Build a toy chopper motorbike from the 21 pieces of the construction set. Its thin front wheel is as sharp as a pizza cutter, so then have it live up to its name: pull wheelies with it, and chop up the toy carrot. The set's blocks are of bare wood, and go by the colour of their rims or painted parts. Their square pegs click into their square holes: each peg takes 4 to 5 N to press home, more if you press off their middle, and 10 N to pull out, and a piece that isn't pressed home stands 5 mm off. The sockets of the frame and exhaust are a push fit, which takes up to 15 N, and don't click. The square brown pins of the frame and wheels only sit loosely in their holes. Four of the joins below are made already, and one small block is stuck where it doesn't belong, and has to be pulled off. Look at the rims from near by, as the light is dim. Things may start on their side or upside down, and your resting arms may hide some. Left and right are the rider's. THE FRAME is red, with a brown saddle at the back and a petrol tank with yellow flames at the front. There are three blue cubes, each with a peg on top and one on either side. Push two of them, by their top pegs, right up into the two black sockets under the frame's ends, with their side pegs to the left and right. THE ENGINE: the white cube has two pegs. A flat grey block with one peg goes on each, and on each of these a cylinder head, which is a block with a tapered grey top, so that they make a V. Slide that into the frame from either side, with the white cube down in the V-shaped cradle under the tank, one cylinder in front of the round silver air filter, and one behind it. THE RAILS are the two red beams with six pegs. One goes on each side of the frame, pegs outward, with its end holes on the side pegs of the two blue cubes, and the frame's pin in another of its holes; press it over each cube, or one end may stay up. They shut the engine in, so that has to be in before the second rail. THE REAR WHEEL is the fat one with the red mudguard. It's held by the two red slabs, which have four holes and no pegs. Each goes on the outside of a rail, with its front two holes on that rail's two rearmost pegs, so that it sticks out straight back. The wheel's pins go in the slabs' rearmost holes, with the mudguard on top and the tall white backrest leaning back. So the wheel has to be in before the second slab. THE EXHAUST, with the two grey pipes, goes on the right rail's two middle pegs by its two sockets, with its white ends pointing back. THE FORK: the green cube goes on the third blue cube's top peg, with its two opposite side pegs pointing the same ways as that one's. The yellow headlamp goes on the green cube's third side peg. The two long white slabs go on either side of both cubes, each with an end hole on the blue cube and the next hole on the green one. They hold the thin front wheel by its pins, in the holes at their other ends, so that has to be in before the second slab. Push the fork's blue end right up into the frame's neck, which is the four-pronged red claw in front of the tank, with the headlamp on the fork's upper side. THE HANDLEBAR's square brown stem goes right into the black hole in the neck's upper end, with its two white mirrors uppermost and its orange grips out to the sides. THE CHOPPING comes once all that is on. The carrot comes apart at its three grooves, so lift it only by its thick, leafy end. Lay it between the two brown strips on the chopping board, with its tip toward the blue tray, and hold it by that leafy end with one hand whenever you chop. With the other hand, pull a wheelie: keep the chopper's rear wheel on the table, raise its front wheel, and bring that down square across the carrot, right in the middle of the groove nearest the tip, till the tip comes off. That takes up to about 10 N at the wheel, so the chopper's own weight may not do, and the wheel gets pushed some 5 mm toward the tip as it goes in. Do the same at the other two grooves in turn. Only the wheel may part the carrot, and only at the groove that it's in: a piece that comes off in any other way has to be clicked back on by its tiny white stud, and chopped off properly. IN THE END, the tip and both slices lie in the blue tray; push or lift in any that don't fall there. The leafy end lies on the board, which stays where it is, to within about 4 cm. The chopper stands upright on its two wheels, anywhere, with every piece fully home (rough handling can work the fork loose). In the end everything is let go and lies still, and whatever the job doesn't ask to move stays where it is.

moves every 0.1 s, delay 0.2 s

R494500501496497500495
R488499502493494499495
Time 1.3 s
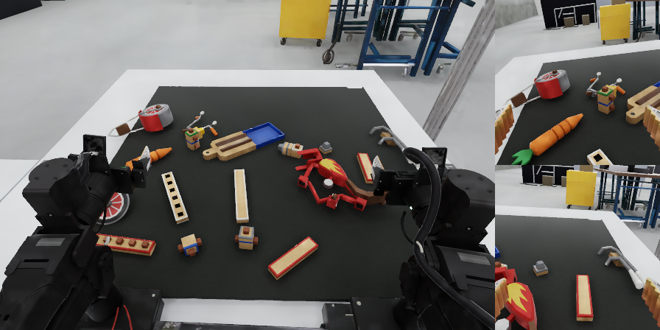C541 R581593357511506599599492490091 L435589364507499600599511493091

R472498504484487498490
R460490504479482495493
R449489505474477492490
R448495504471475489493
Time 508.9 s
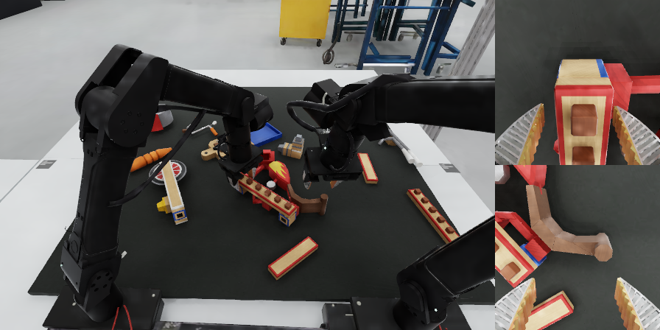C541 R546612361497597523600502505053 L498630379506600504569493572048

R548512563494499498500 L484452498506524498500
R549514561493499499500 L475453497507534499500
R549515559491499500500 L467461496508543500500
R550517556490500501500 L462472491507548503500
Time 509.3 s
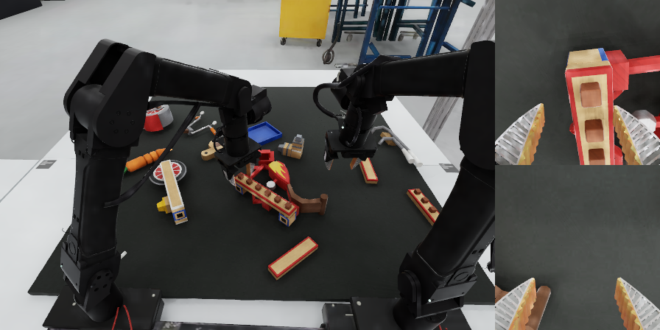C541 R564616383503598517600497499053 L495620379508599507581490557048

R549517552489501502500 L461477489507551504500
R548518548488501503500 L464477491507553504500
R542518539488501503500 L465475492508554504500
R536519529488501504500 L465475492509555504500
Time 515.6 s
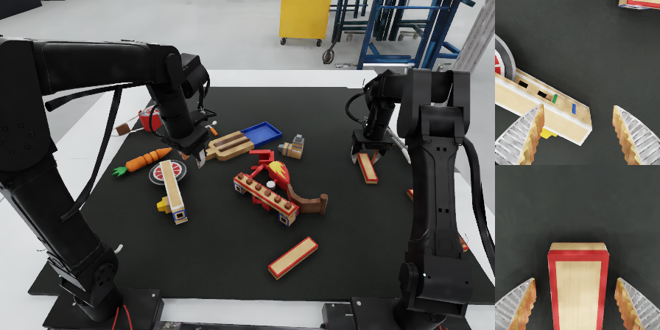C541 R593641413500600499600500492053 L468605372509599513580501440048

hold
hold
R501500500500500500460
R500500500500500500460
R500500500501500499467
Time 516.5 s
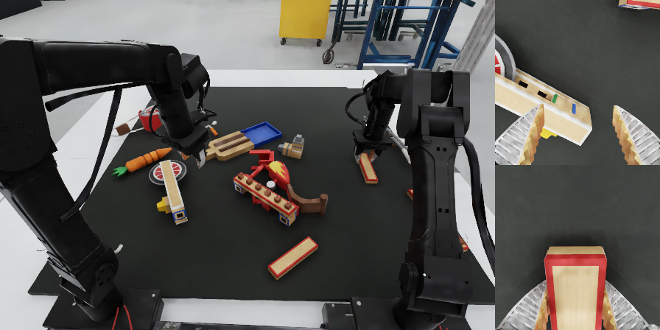C541 R594641413500600500600500492031 L468605372509599513580501440048

R500492500
R496480500
R492469499501499499490
R475460496501494499490
R458454492501490499490
R438450487502485498490
R425447482503482498490
R423451472503481497490
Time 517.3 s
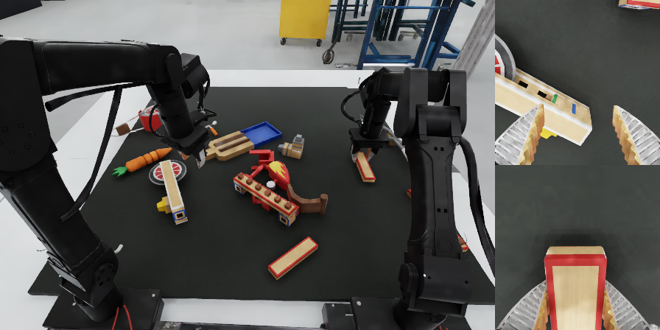C541 R585637412500600499600500499031 L468605372509599513580501440048

R428458467502481497490
R434463461503482497490
R439465460504482497490
R442466456505482497490
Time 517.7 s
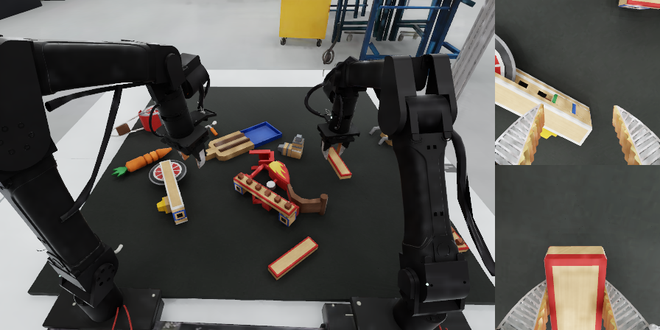C541 R558629403501600498598500522031 L468605372509599513580501440048

R444465457508481497490
R448468452508480498490
R451470449509480498490
R457473446509480499490
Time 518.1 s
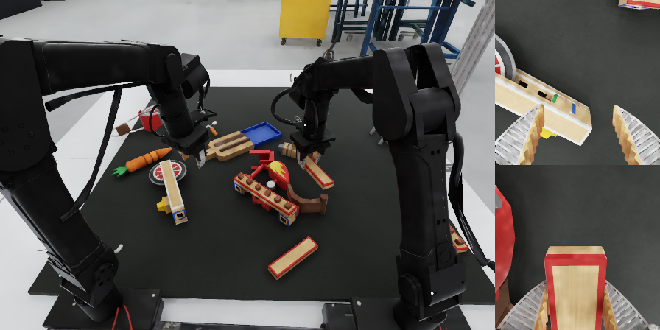C541 R538624386503600497590499543031 L468605372509599513580501440048

R461475443509480499490
R470479446509481500490
R476483451509483500490
R487491468508488501490
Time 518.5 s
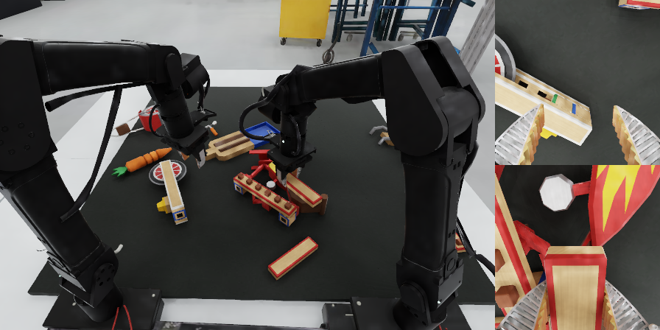C541 R524621366504600500577497564031 L468605372509599513580501440048

R493496483508493501490
R498497497507497501490
R499495503507499501490
R499491505507499502490
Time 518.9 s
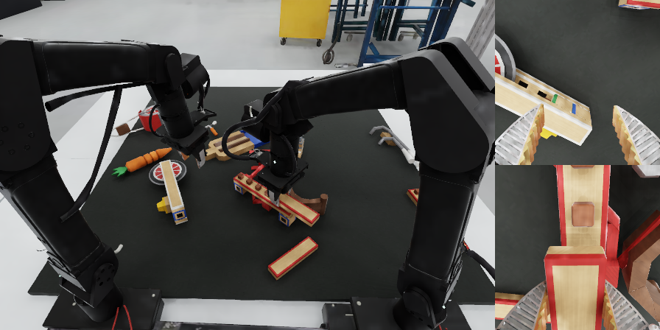C541 R520622356505600502570496572031 L468605372509599513580501440048

R499490504507499501490
R500490504506499501490
R500490504506499501490
R500490504506499501490
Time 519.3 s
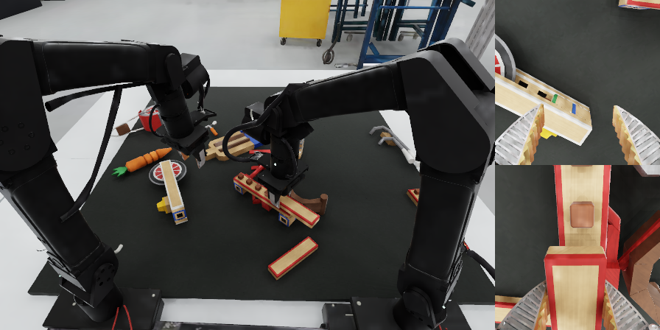C541 R520623356504600502570495572031 L468605372509599513580501440048

R500490504506499501490
R500490504506499501490
R500490504506499501490
R500490503505499501490
R500491501504499501490
R499494500
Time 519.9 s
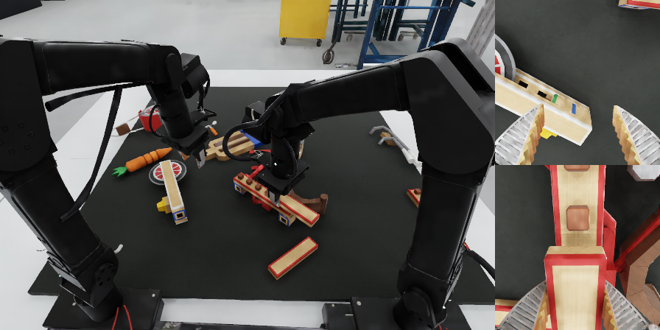C541 R520622357504600505570494572031 L468605372509599513580501440048

R500497498
R500498498
R500498498
R500498498
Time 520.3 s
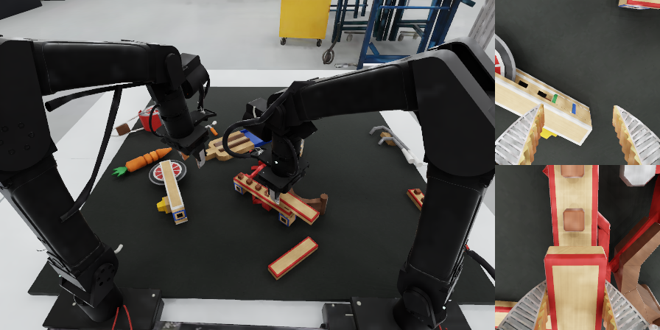C541 R520621358503600508569492572031 L468605372509599513580501440048

R500498498
R500497498
R500497498
R499497498
R499497498
R499497498
R500497499
R500497499
R500497499
R500497499
R500497499
R500497499
R500498499
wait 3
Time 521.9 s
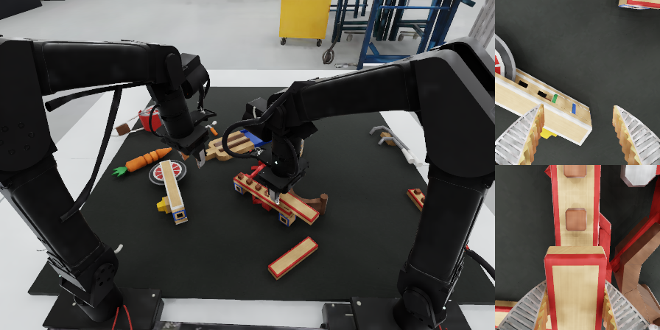C541 R520621357503600509569492572031 L468605372509599513580501440048

R502501499499500497490
R503502499499500496490
R502502499499500496490
R502502499499500497490
R502502500498501497490
R502502500498501498490
R502502500498501498490
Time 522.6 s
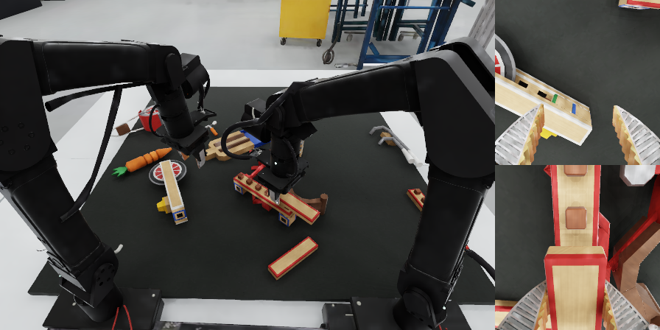C541 R520621357504599509568490572031 L468605372509599513580501440048

R501502500
R501502500
R501502500
R501502500
R501502500
R501502500
R501503501
R501504500
R501504500
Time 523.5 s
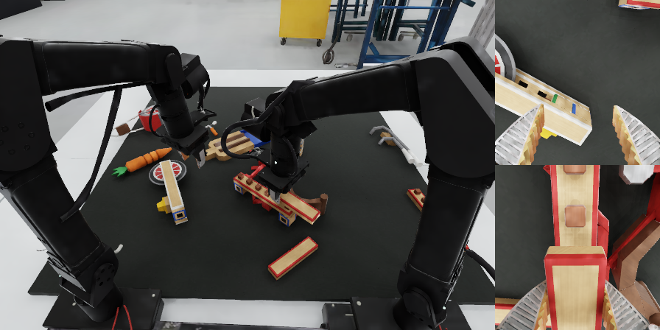C541 R520620357505599509568490572031 L468605372509599513580501440048

R501504500
R501504501
R500504501
R500504501
R500504501
R501504501
R501504500
R501503500
R501503500
R501503500
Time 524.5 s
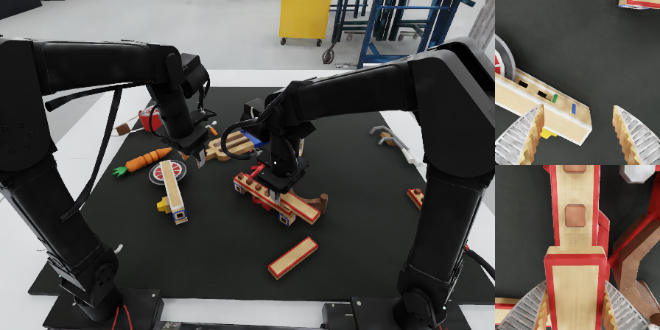C541 R520620357505600508569490572031 L468605372509599513580501440048

R501503500
R501503500
R501503500
R501502500
R501502500
R500501501
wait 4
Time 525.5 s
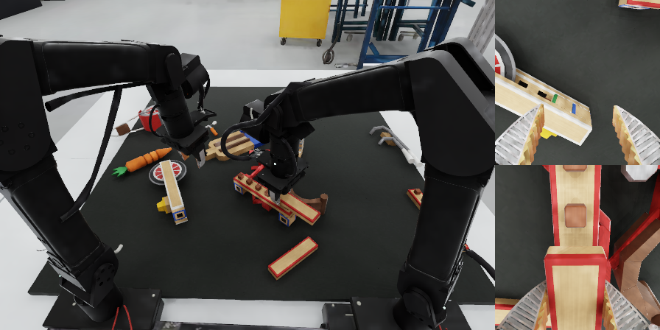C541 R520621357506600508569490572031 L468605372509599513580501440048

hold
hold
R500500500500500499490
hold
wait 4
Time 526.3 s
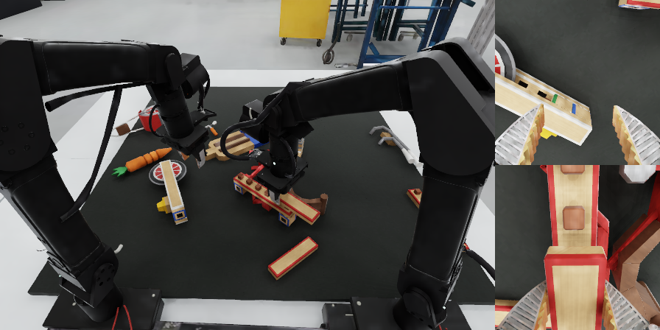C541 R521621357507599508569490572031 L468605372509599513580501440048

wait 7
R500502500499500499490
R500504499
R501506499
R501507498498500498490
R502508498
R502509498498500498490
R502508498498500498490
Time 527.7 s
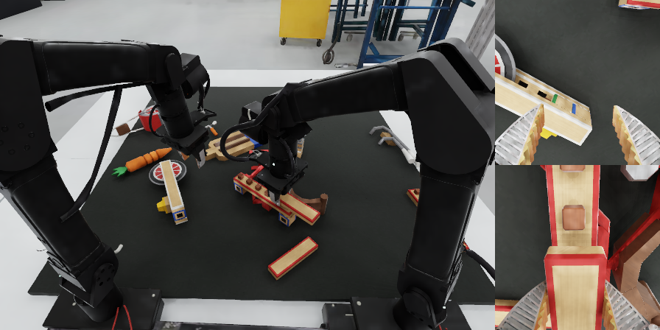C541 R521622357508599506569490572031 L468605372509599513580501440048

R502509498498500498490
R502511497497500497490
R503513497497500497490
R504517495496500497490
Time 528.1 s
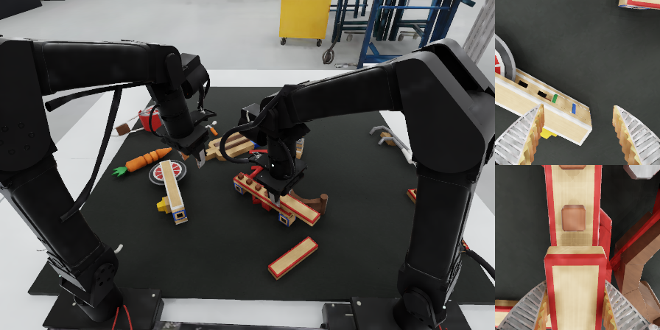C541 R521623357509599505569490572031 L468605372509599513580501440048

R505520493495500497490
R505519493495500497490
R507522491494500496490
R508525489493500496490
R508524489493500496490
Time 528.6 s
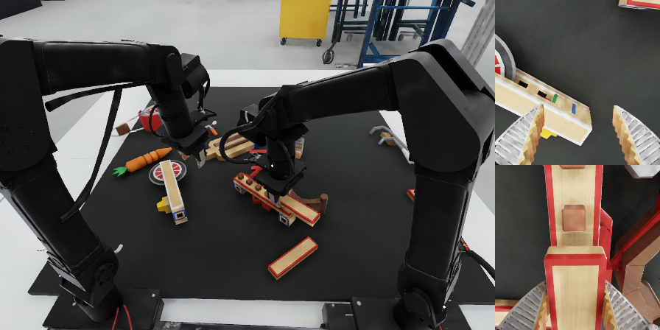C541 R521623357510599505568490572031 L468605372509599513580501440048

R509527487492500495490
R510529485491500495490
R510528485491500495490
R512531482490500494490
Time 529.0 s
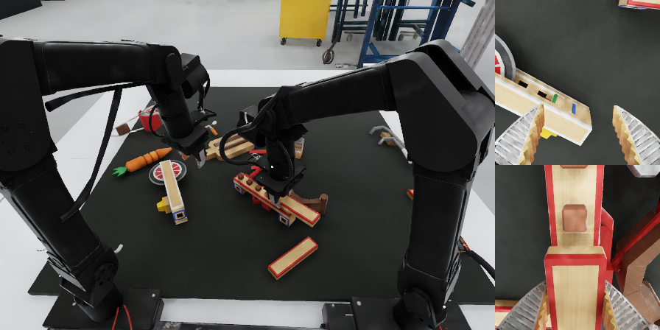C541 R521624357511599504568490572031 L468605372509599513580501440048

R513534480489500494490
R513534480489500494490
R515537478488500493490
R516540476487500492490
R500500500500500500490
R500500500
R501503498
R501503498
R501503498
R501502498
R501500499
R501499499
R500498499
R500498499
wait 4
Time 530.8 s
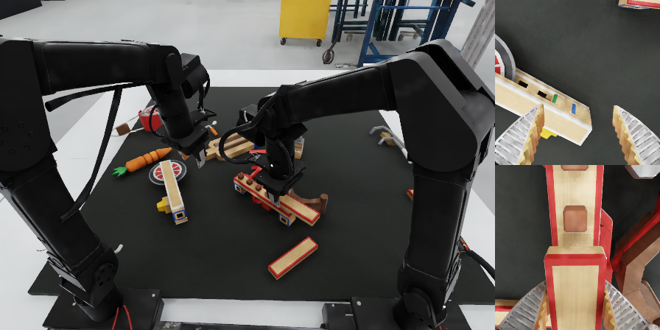C541 R521623357511599504568490572031 L468605372509599513580501440048

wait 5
R500502500
R501504500499500499490
R501506499
R501507499498500498490
R501507499
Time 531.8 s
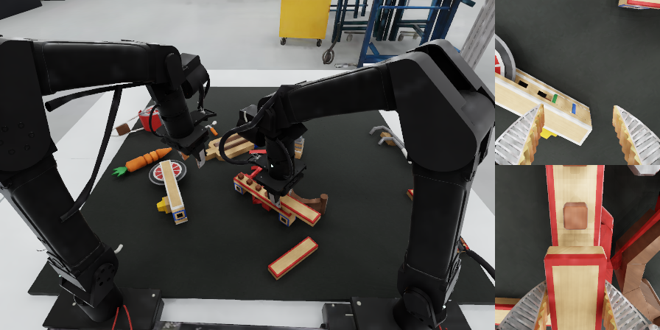C541 R521624357512599503568490572031 L468605372509599513580501440048

R501508499498500498490
R501507499
R502508498498500498490
R503512497497500497490
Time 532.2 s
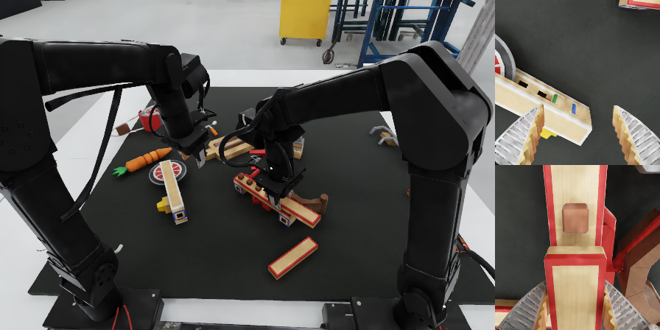C541 R521625357513599502568490572031 L468605372509599513580501440048

R503515495496500497490
R504518493495500497490
R505521492494500496490
R506524490493500496490
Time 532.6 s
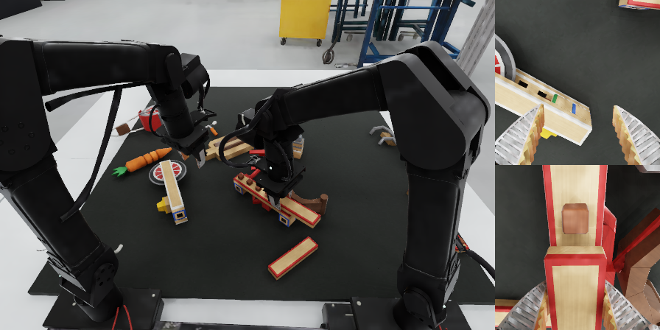C541 R521625357513599502568490572031 L468605372509599513580501440048

R507527488492500496490
R508530486491500495490
R509533484491500495490
R511536483490500494490
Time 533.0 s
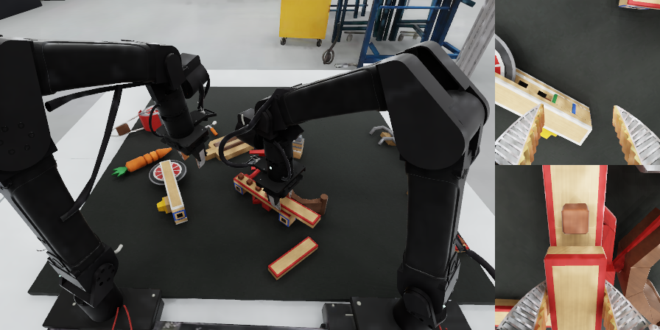C541 R521625357514599501568490572031 L468605372509599513580501440048

R512539481489500493490
R513542479488500493490
R500500500500500500490
R500500500
R501504499
R500504498
R500503498500500501490
R500506499502500502490
R500508500503500503490
R500510500505499505490
R500513500504499504490
R500515500503499503490
R500517500
R500518500
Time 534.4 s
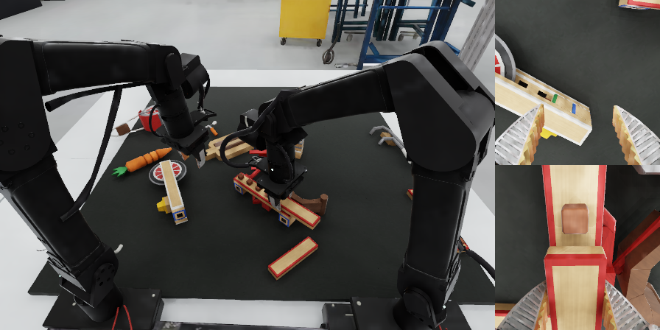C541 R521626357511599504569489572031 L468605372509599513580501440048

R500519499
R500521499
R501522499
R501522499
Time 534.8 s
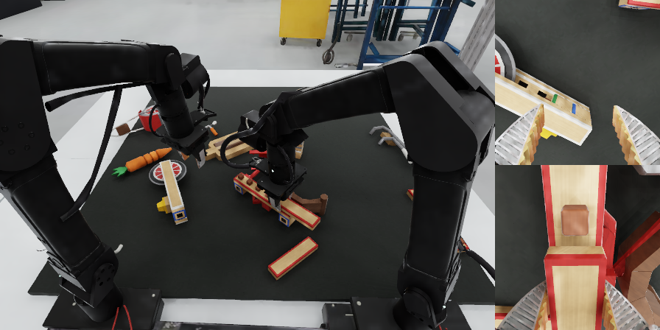C541 R521627357510599505569489572031 L468605372509599513580501440048

R501523499
R501524499
R501524499
R501525499
R501526499
R501527499
R500500500
hold
R500500500
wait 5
R499500501500500500518
R499500501500500500518
R499500501500500500516
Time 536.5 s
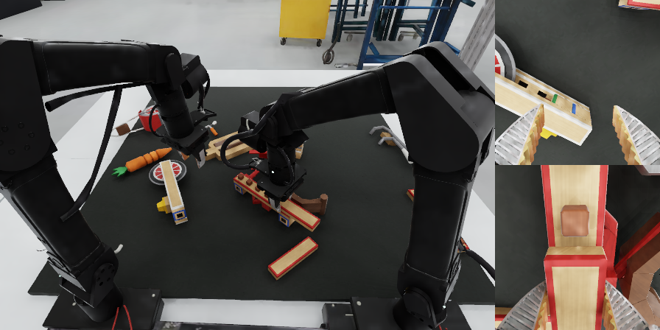C541 R521627357510599505569489572031 L468605372509599513580501440048

hold
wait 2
R499497501
R499494500
R501484498500500501500 L507499501
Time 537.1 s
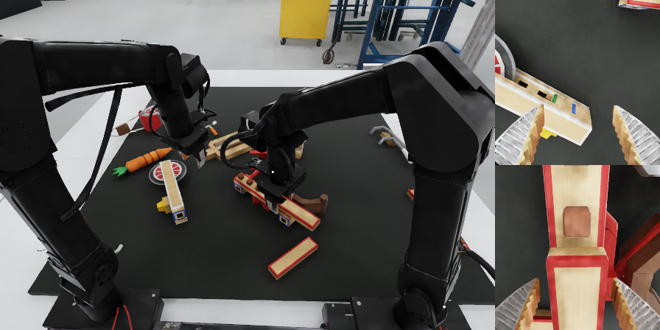C541 R521627357510599506569489572048 L468605372509599513580501440048

R503475496 L515498502
R515463494500500508500 L534498506499502500500
R526452493501500515500 L552499509498503501500
R545445490506498524500 L565507509497504502500
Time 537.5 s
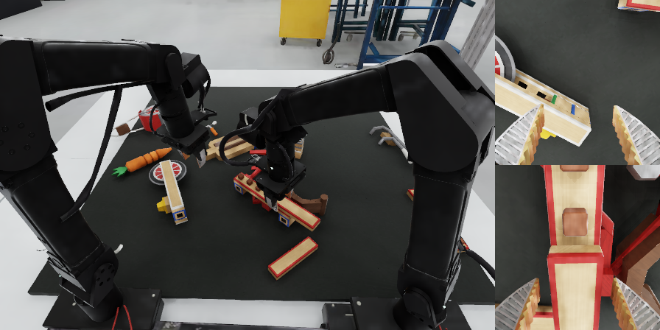C541 R521623357510599505568489572048 L471604373510598514580500440048

R559449485509496529500 L566514507496503503500
R559458481514492528500 L564522506497502503500
R550462485520489527500 L562527506497501504500
R530472489520487521492 L557533506498501504500
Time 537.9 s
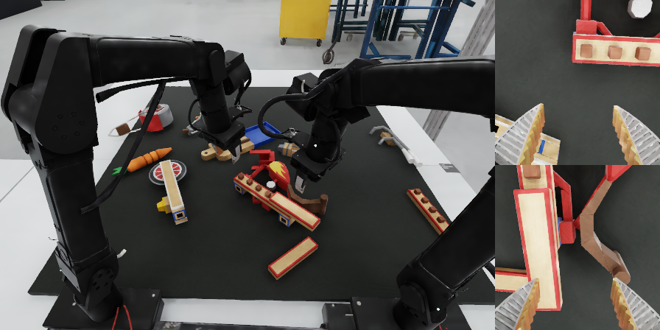C541 R541605355486598516574499567048 L494606376512599511575498434048

R517481492518486516492 L554535507499501504500
R501491496512487510495 L539531505500500504500
R494496499507489507500 L529524506501500503500
R491497501506492505500 L515514505502499502500
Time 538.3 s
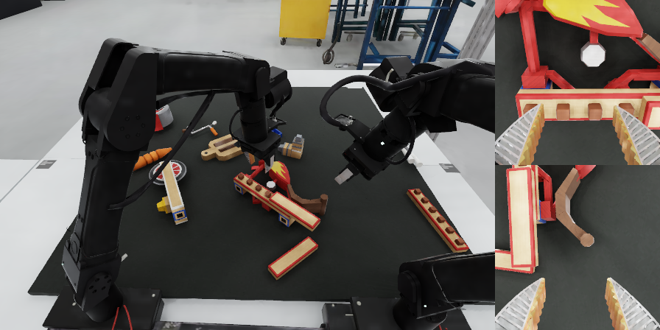C541 R552598351471591529570499571040 L512616377511599507573497431048

R493498502505495505500 L509507506503499502500
R494498502504497504500 L505505505503500502500
R495498502504498504500 L505505504503500502500
R495498503504498504500 L505506503502500502500
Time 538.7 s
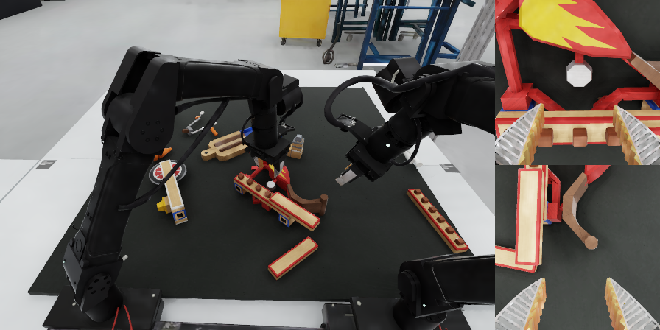C541 R551598351469590529566499575040 L514618378510599506573497432048

R495498503504498504500 L505507503502500502500
R495499503504498504500 L505506503502500502500
R495498503504498504500 L505507503502500502500
R495498503504498504500 L505507503502500502500
R495498503504498504500 L504507503502500502500
R495499503504498504500 L504507503502500502500
R496498503504498504500 L504507503502500502500
R497499502504499503500 L504507503502500502500
R497499502504499503500 L504507503502500502500
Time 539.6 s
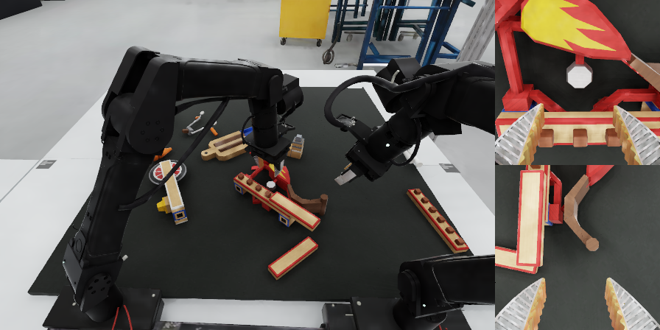C541 R550598351467590529566500575040 L514618378510599507573497432048

R497499502504499503500 L505506502
R497498502504499503500 L504504502
R498498502504499503500 L502501501
R498498502504499503500 L501499502
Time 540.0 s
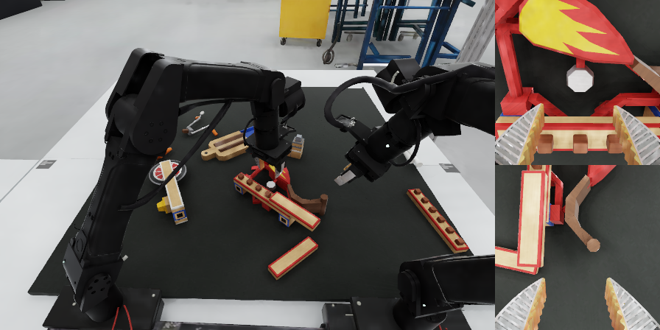C541 R550598351467590529566500576040 L515620378509599508573499432048

R498498502504500503500 L501499502
R498498502504500503500 L501499502
R498498502504500503500
R498498502504500503500
R498498502504500502500
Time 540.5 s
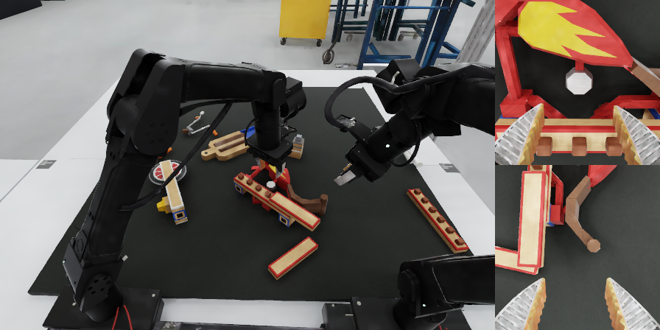C541 R550598351467590529565500576040 L515620378509599508573499432048

R498498502504500502500
R498498502503500503500
R498498502504500503500
R498498502504500502500
R498498503504500502500
R498497503504500502500
R498498503503500502500 L500503500
R498498502503500502500 L500507500
R498498502503500502500 L501515500
R498498502503500502500 L501523500
R498498502503500502500 L500530499
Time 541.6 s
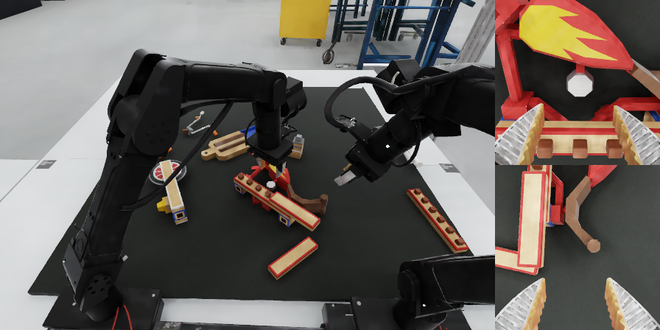C541 R550598351467590529565500576040 L516620379509599509573499432048

R498497503504500502500 L498533497
R498498502503500502500 L498526497
R498498502503500502500 L498522497
R498499501 L499519498
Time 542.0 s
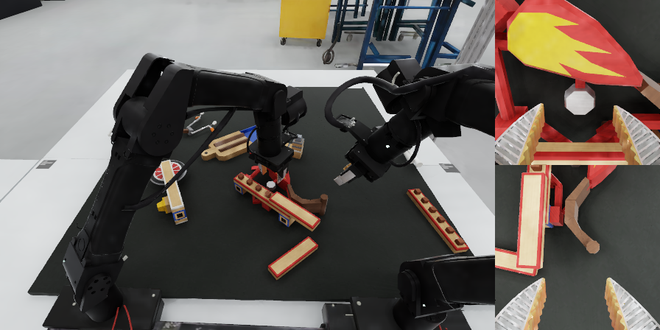C541 R550598351466589530565499576040 L516627379509599509573499432048

L498519497
L497519496
L496519495
L496518495
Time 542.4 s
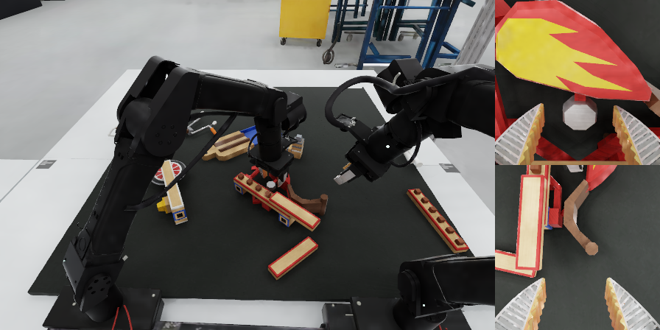C541 R550598351466589531565499576040 L518631380510599510573499432048

L495516495
L495515495
L495514494
L495513494
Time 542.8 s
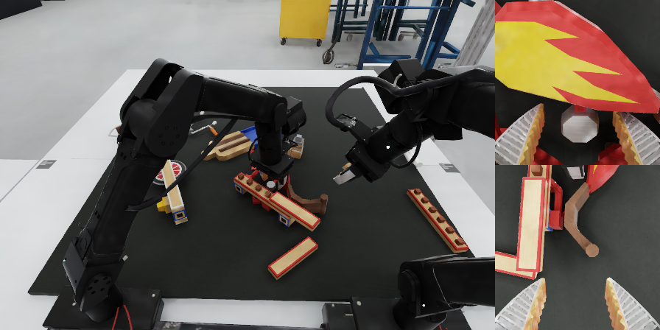C541 R550597351465588532565498576040 L518633381510599510573499432048

L494512494498501503500
L494511493498501503500
L494510493498501502500
L494508494
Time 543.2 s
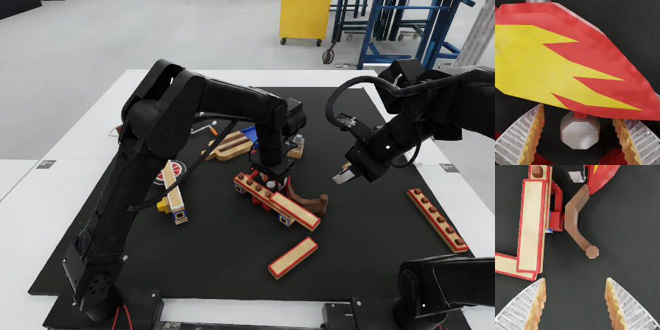C541 R550597352465588532565498576040 L518634381510599510573499432048

L494508493
L494508494
L495508494
L494507494
L494507494
L495507494
L495507494
L495507494
L495507494
L495507494
L495506494
L497504496
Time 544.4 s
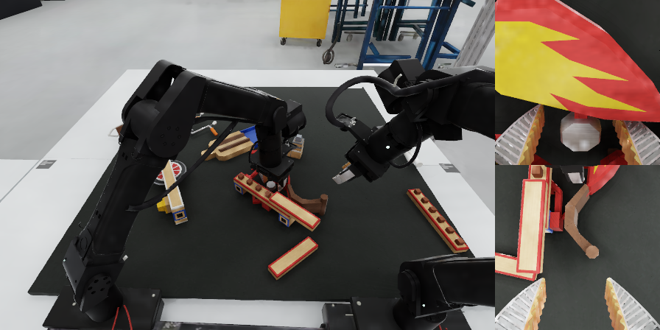C541 R550597352465588532565498576040 L518635381510599510573500432048

L499501498
hold
hold
hold
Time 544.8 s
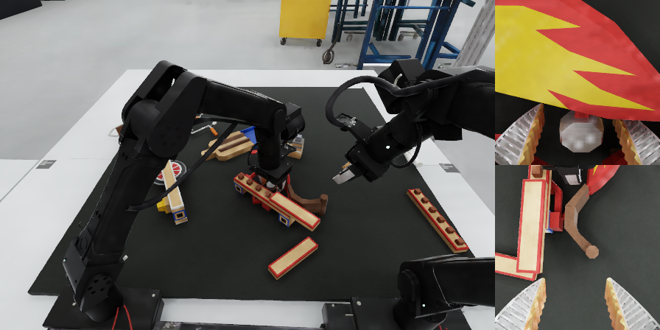C541 R550597352465588532565498576040 L517636380509599509573500432048

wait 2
L500499499500500500460
L500499499500500500460
L500499499500500500474
L500499500500500500476
L500499500500500500476
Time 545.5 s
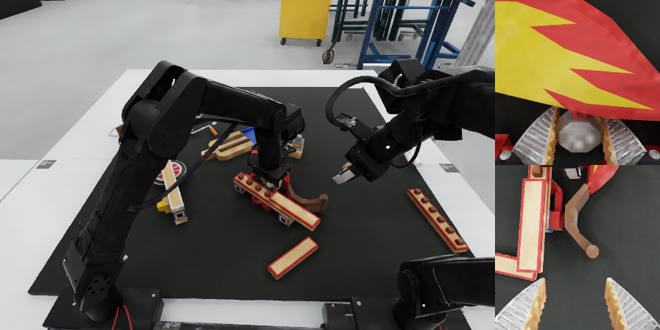C541 R550597352465588532565498576040 L517637380509599509573499432026

L500499500500500500476
L500491500
L500483500
L500471499
L500459499
L501460501
L502465502
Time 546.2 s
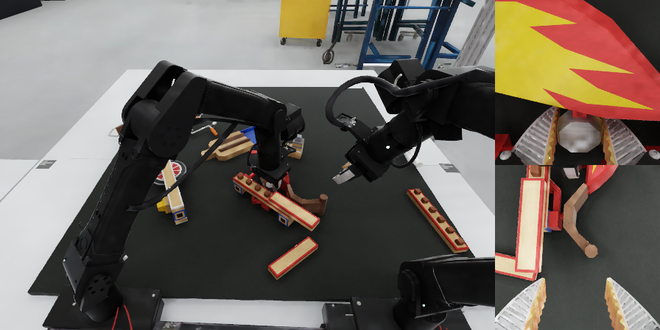C541 R550597352465588532565498576040 L516635379507600507573500432026

L501472501
L501474502
L503474503503500497490
L503474504503500497490
